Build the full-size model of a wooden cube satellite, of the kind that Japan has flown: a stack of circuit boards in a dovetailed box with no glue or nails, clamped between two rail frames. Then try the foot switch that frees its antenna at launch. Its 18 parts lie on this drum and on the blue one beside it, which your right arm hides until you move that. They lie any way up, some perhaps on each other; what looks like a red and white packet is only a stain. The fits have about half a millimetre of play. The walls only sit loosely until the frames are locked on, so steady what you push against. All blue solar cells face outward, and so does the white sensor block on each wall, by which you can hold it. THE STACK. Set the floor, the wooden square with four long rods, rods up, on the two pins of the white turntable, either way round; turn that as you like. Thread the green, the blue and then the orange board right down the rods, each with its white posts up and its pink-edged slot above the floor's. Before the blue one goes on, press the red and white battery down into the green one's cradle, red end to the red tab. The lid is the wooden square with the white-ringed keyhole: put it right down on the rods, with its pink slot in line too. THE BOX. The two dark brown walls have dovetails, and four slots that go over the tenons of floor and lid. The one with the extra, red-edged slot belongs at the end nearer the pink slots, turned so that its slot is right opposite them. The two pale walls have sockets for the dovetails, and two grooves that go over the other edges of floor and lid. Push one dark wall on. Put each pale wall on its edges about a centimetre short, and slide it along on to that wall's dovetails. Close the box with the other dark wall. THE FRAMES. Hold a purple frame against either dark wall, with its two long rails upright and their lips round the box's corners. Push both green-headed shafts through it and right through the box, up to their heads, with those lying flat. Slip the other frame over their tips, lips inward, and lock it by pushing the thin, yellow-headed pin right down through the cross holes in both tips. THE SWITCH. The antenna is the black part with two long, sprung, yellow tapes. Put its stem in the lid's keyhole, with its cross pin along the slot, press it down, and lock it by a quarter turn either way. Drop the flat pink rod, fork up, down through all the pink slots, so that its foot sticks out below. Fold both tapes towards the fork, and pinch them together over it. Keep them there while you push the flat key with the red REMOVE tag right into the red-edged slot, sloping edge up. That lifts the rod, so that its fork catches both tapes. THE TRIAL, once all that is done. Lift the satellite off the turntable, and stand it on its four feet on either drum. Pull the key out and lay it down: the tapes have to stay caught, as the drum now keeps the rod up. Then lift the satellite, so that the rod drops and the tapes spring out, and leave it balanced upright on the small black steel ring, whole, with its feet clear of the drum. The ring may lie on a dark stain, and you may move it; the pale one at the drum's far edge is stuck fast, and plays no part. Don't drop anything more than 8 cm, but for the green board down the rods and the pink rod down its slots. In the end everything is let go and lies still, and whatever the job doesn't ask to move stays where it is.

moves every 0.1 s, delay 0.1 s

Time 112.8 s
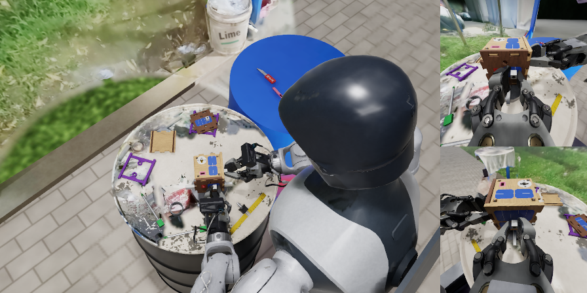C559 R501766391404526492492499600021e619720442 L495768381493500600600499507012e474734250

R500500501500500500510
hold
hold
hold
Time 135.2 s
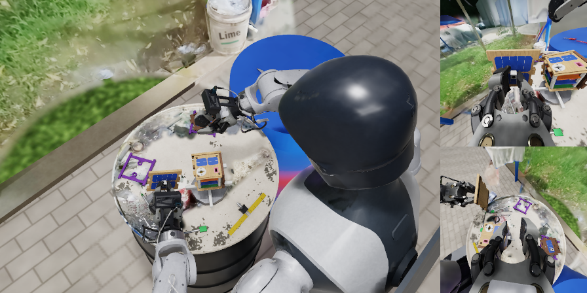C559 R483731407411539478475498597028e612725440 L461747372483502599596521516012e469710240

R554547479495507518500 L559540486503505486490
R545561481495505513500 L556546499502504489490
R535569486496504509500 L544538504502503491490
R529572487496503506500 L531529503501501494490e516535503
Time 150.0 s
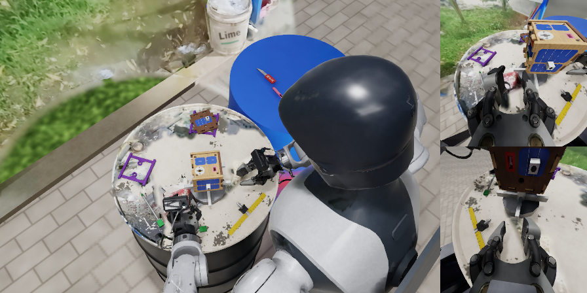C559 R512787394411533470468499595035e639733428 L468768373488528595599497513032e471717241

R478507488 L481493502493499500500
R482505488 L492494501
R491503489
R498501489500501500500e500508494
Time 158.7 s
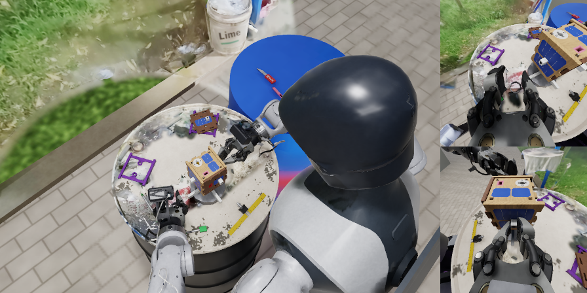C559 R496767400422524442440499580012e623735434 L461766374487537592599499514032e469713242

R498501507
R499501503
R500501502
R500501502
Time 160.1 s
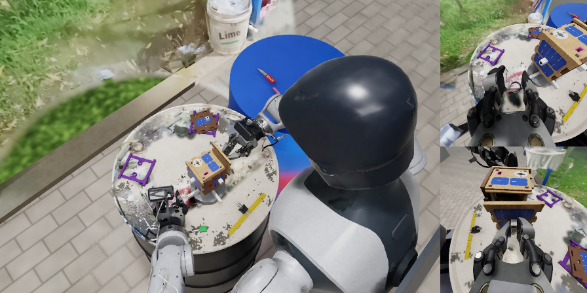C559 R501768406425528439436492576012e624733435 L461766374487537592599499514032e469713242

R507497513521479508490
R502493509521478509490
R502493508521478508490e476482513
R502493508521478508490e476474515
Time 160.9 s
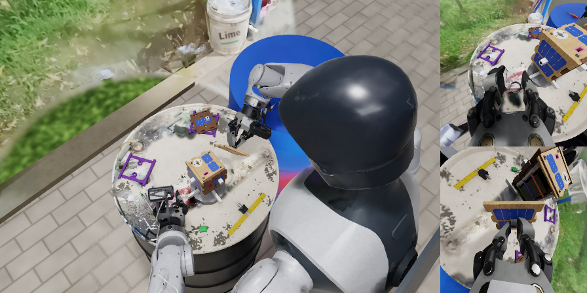C559 R508770416460560431415447503012e610721442 L461766374487537592599499514032e469713242

R504496507522476508490e484469507
R506498508523476507490
R505499507522477507490
R505501506521476507490
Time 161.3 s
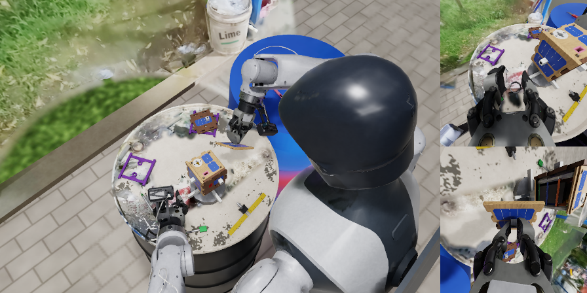C559 R511771422475580446431446451012e604710445 L461766374487537592599499514032e469713242

R506502505522476507490
R506505505522477506490
R507508505521477506490
R507515506522476507490
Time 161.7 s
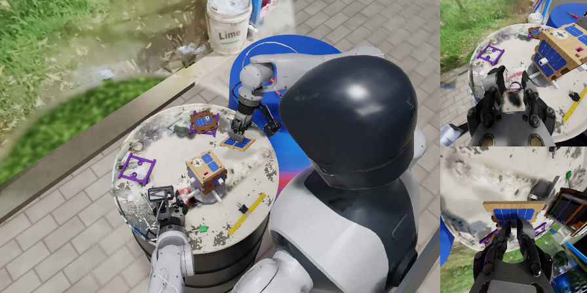C559 R513774427481593468459463417012e603704445 L461766374487537592599499514032e469713242

R507520505522476507490
R509527505521477506490e503486500
R509531505521477506490e501485500
R509534504516483503490
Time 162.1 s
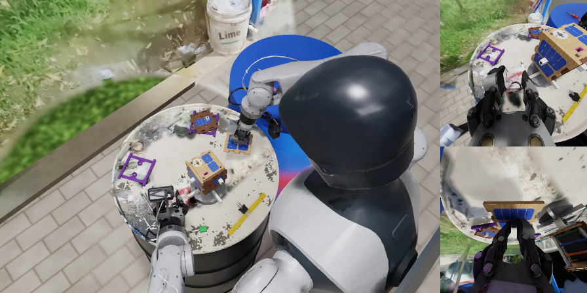C559 R514783431477597491490488401012e604701446 L461766374487537592599499514032e469713242

R507535499510489502490
R505527498505494500490
R505517498501498498490
R501507498e491492499
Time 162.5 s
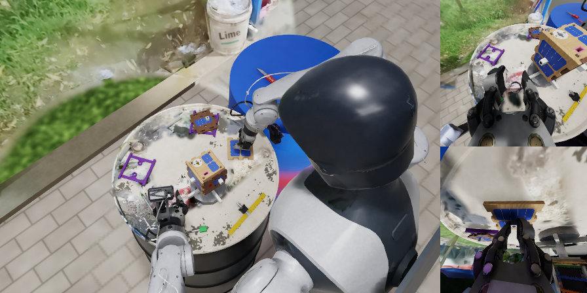C559 R516795433474597500503501400012e601697445 L461766374487537592599499514032e469713242

R502504496e493491499
R501499498
R501499498
R501500498
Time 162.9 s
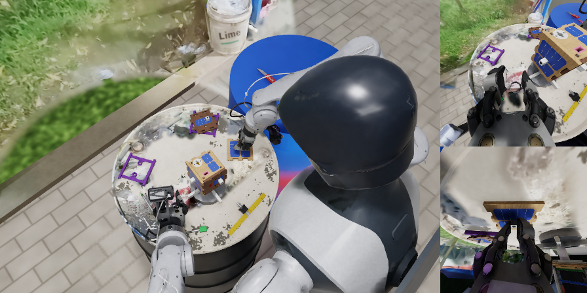C559 R516796433474597500503501400012e599695445 L461766374487537592599499514032e469713242

R501500497
R501500498
hold
hold
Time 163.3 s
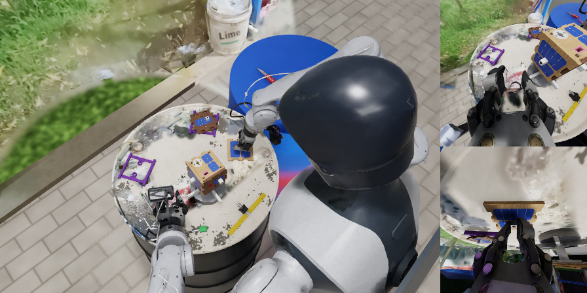C559 R516796432475597500503501400012e598695445 L461766374487537592599499514032e469713242

R501502499
R500503499
R500504500e491490498
R500505500e489486497
R500500500500500500490
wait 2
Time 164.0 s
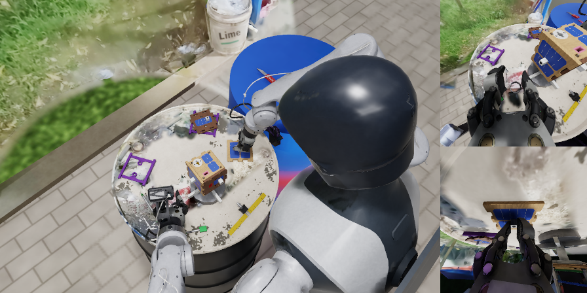C559 R516797432474597499503500400012e596691444 L461766374487537592599499514032e469713242

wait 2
R500500500500500500521
R500500500500500500521
R500500500500500500516
hold
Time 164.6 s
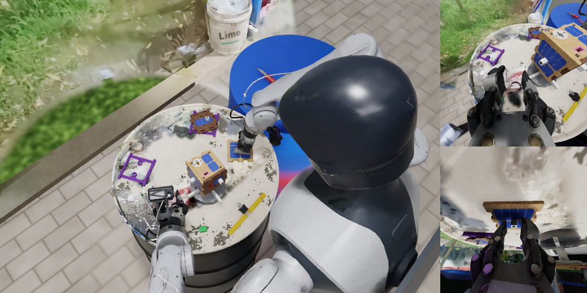C559 R516797432474597499503500400030e596691444 L461766374487537592599499514032e469713242

hold
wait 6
L510489502501501495500
L520478503503502490500
L536463506507504482500
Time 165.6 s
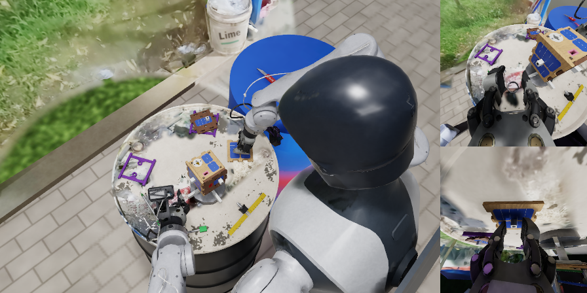C559 R516797432474597499503500400031e596691444 L465762375491536593599491513032e469711241

L547455507509505475500
L551459506510504472500
L549466505510503470500
L544476503510501468500
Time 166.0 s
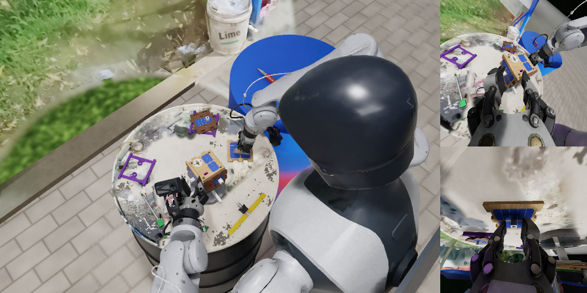C559 R516797432474597499503500400031e596691444 L484745377508523597587450504032e469709240

L538482503510498468500
L531494501508496467500
L526501500508495466500
L518516499506492467500
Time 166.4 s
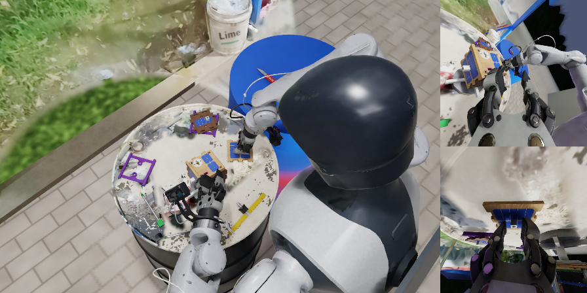C559 R516797432474597499503500400031e596691444 L497739378509503600554416498032e472718241

L512528498504491467500
L507547496502490469500
L504561495501489471500
L503557495499492478500e530534500
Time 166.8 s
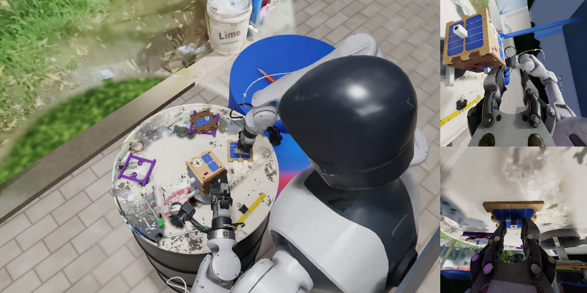C559 R516797432474597499503500400031e596691444 L500755377495496600513401496032e479731242

L502546497498495486500e525524500
L499523498499497493500
L500508499
hold
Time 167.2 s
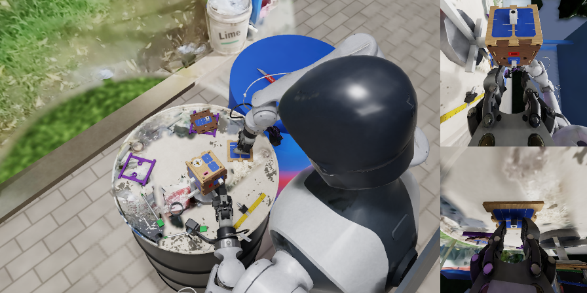C559 R516797432474597499503500400031e596691444 L500767376490498599500400498032e486740243

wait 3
R499501501501500500500 L501500512
R498502501502500500500 L501499525
R499501499 L499498526
R500501498e488484496 L497498521
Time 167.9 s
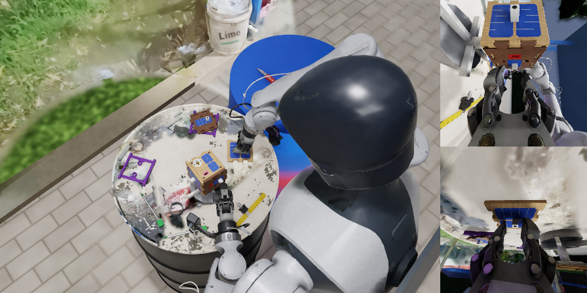C559 R515797432474597501502502400031e595690444 L500766383490498599500400498032e488744246

R501501498500499500468e489484496 L498500511500499500468
R502501500501498499468 L499500504500499500468
R501501499500499500482 L500501500500500500481
R501501499500500500488 L500501500500500500489
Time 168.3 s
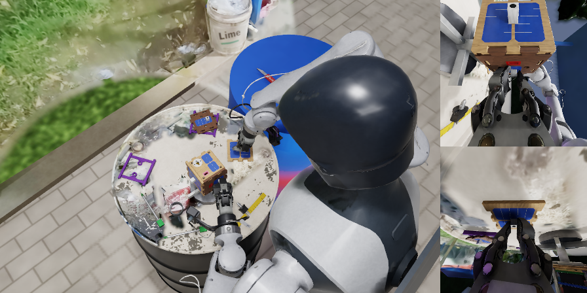C559 R515797432474597501503502400012e593688443 L500766386489498599499400498012e488746249

R501501499500500500488 L500501500500500500489
R501501499500500500488 L500501500499500500489
hold
hold
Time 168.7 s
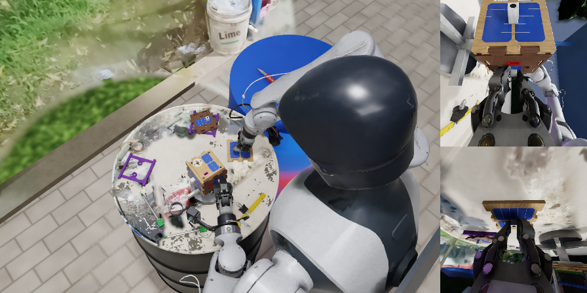C559 R515797432474596501503502400012e593687443 L500766386489499599499400498012e488746249

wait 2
R501491499
R501481499
R497469499493507498490e504478496
R495462496486515496490e505481496
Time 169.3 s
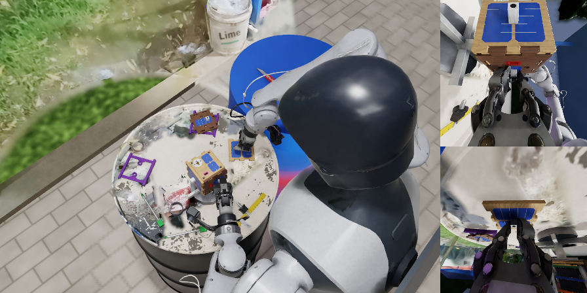C559 R516793430476597498501498400012e594686443 L500766386489499599499400499012e488746249

R491471498483520495490
R490483494479523495490
R493491493478524494490
R494492493478525493490
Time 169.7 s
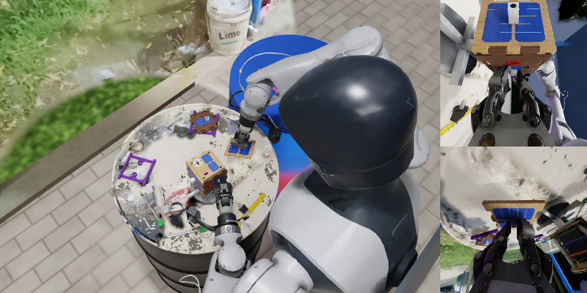C559 R514783425482595473466468411012e595685443 L500766386489499599499400499012e488746249

R494492493477525493490
R494492493477524493490
R494493493477524492490
R494493492477525492490
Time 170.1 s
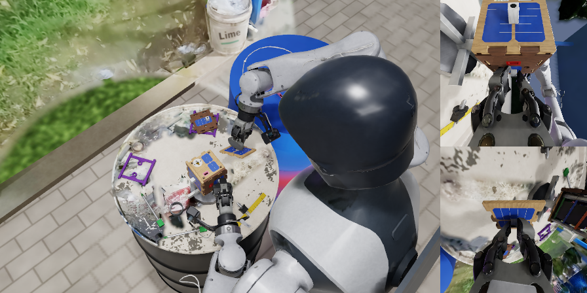C559 R513779421479585451438450440012e596690444 L500766386489499599499400499012e488746249

R494493492477525493490
R495493493477525493490
R495494494477524492490
R495494493477524492490
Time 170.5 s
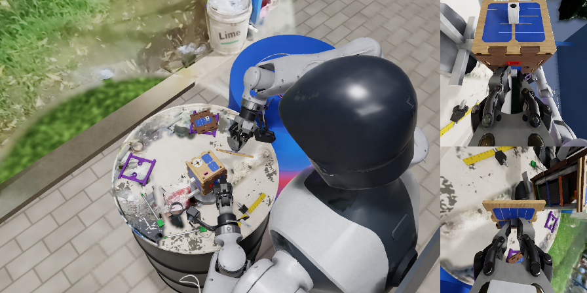C559 R510775415465564432416446492012e602698445 L500766386489499599499400499012e488746249

R495494492477525492490
R497494491477524492490e525520499
R497494491477523492490
R497493490476524492490
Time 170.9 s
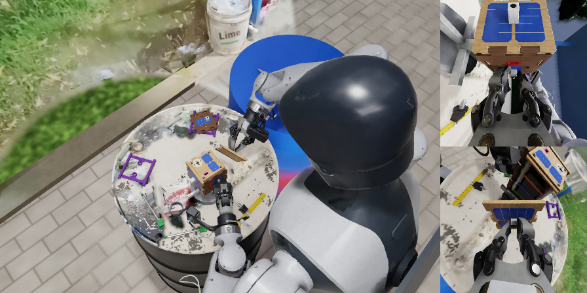C559 R507771412446544429417461539012e610705445 L500766386489499599499400499012e488746249

R498494490476524491490
R497494490477524492490
R492495487479521493490
R489496482481518493490
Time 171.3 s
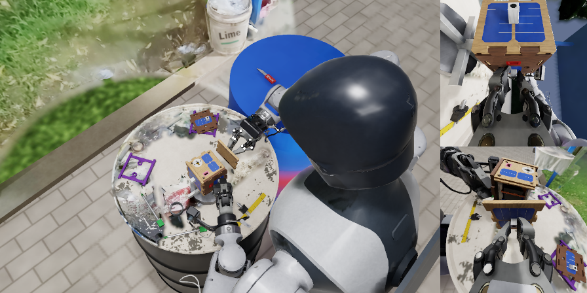C559 R504767408426528439435490575012e617709444 L500766386489499599499400499012e488746249

R487499483490510496490
R488501485497501498490
R491501492
R496501497
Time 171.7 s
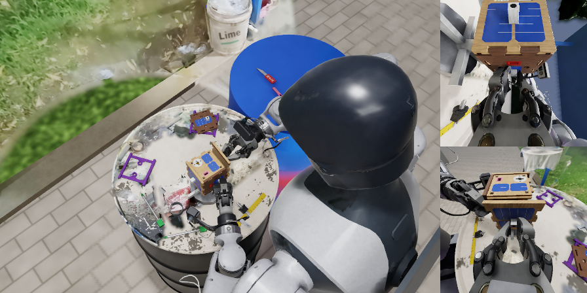C559 R499766402422525443441500580012e617711444 L500766386489499599499400499012e488746249

R499502500
R499502500
hold
hold
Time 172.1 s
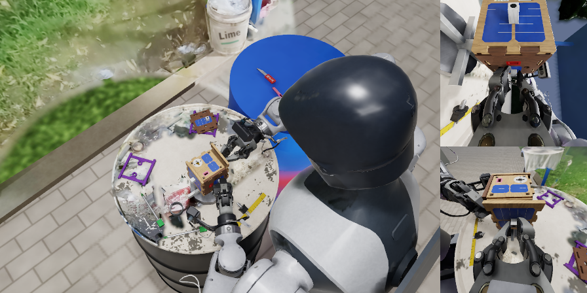C559 R499767402422526443441500580012e616711444 L500766386489499599499400499012e488746249

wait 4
R498500500
R496501499
R495501498501499500490
R496501497
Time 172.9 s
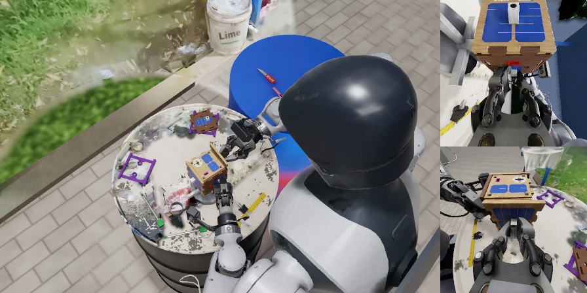C559 R498767402422526443440500580012e615711444 L500766386489499599499400499012e488746249

R496500497
R496499498
R497499498
R497499498
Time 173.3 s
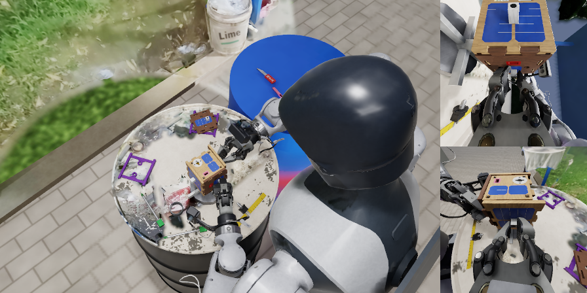C559 R496767401423527442440499580012e613711444 L500766386489499599499400499012e488746249

R498500498
hold
R500500500
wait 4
R500500499500500500514
hold
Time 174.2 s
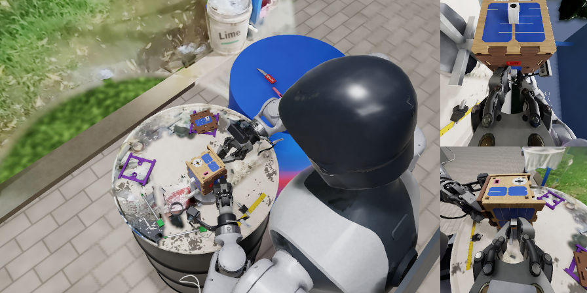C559 R496767401423527442440499580013e613711445 L500766386489499599499400499012e488746249

hold
R500500500500500500491
R500500500500500500490
R500500500500500500494
